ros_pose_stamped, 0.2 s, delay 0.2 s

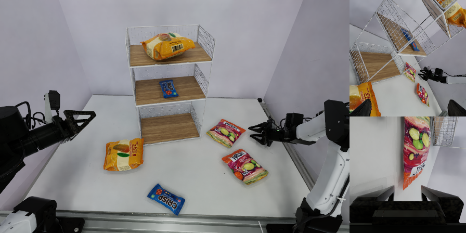R 437 -375 42, 58 67 -46, 26 38 89, 45. L 223 278 306, 76 -63 -13, -37 -60 71, 84. Camera -165 7 668, 75 1 -66, 2 -100 1
right_pose: {position: {x: 0.4374, y: -0.3753, z: 0.0419}, orientation: {x: 0.275, y: 0.808, z: 0.483, w: 0.194}}
right_gripper: {position: 0.0447}
left_pose: {position: {x: 0.2235, y: 0.2781, z: 0.3059}, orientation: {x: 0.752, y: 0.040, z: 0.484, w: 0.445}}
left_gripper: {position: 0.0841}

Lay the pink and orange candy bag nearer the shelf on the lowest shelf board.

right_pose: {position: {x: 0.4471, y: -0.3754, z: 0.0469}, orientation: {x: 0.257, y: 0.800, z: 0.500, w: 0.207}}
right_gripper: {position: 0.0454}
left_pose: {position: {x: 0.2236, y: 0.2783, z: 0.3057}, orientation: {x: 0.752, y: 0.041, z: 0.484, w: 0.444}}
left_gripper: {position: 0.0846}
